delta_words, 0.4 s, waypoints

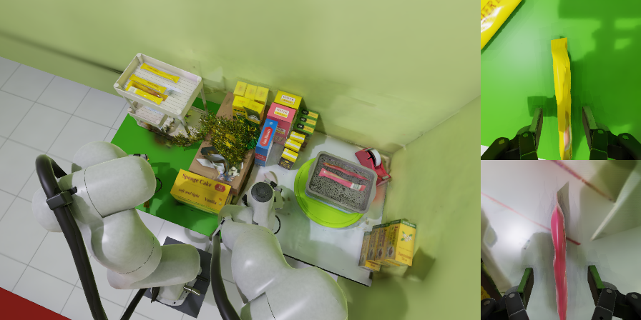R 69 1120 188, 0 100 0, 80 0 -60, 70. L -431 1141 298, 1 100 1, 100 -1 4, 53. Camera 1134, 0 93 36, 100 0 0

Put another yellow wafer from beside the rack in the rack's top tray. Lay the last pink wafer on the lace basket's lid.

R left 1 up 1 away 1 tipaway 0 open 1 L left 4 down 6 away 1 tipleft 1 close 1
